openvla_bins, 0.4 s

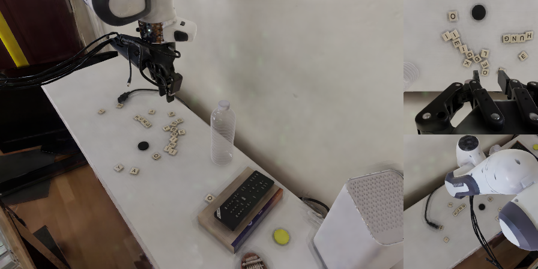R -99 -112 739, 1 71 70, -64 -53 55, 35. Camera 575, -3 -71 -70

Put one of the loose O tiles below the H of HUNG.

137 141 157 128 134 134 102
